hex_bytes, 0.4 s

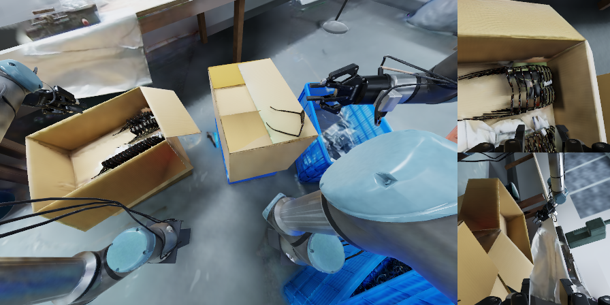R 255 305 361, -96 20 19, -12 -92 36, 34. L -628 449 441, 39 84 38, 79 -52 32, 34. Camera 1108, 0 89 45, 100 0 0

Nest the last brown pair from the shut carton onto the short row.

8BC5D3783C2C71C50F9C18008008008008008009B4
